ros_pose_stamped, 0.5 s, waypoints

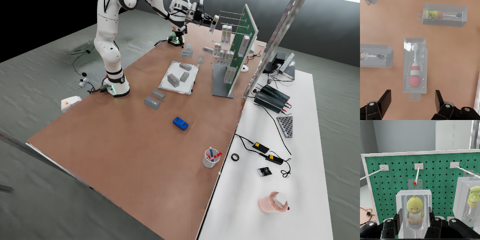R 504 127 457, 92 34 -20, 34 -94 0, 45. L 168 279 117, 30 16 -94, 46 -89 0, 71. Camera 851 -1152 876, -24 55 -80, 88 47 6
right_pose: {position: {x: 0.5037, y: 0.1267, z: 0.4572}, orientation: {x: -0.763, y: -0.136, z: -0.623, w: 0.110}}
right_gripper: {position: 0.0455}
left_pose: {position: {x: 0.1684, y: 0.2794, z: 0.1172}, orientation: {x: -0.957, y: -0.235, z: -0.167, w: 0.043}}
left_gripper: {position: 0.0714}

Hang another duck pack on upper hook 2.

right_pose: {position: {x: 0.5119, y: 0.1292, z: 0.4512}, orientation: {x: -0.763, y: -0.136, z: -0.622, w: 0.110}}
right_gripper: {position: 0.0052}
left_pose: {position: {x: 0.1684, y: 0.2792, z: 0.1172}, orientation: {x: -0.957, y: -0.235, z: -0.168, w: 0.043}}
left_gripper: {position: 0.0717}
